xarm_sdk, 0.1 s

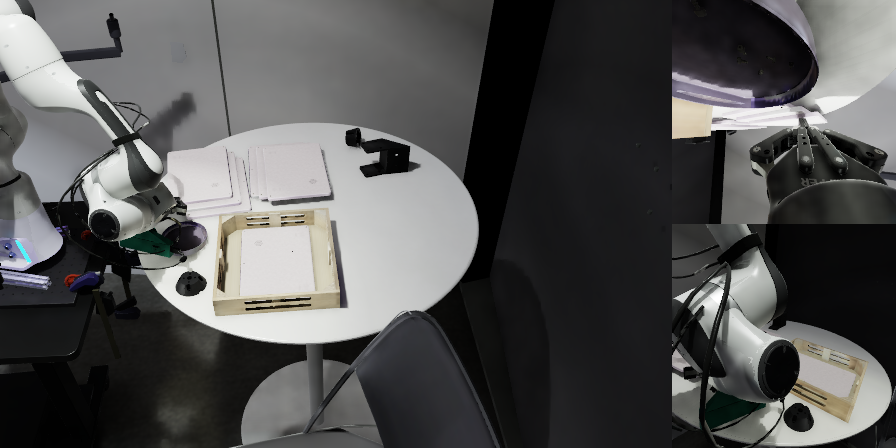R 406 23 45, 18 85 -50, -97 24 8, 2. Camera 828 -1202 1006, 0 76 -65, 100 0 0
arm.set_servo_cartesian([405.9, 23.3, 45.0, 171.0, 59.8, -112.0])
arm.set_gripper_position(20)

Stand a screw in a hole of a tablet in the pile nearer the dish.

arm.set_servo_cartesian([410.0, 21.4, 40.0, 171.6, 59.6, -111.5])
arm.set_gripper_position(13)
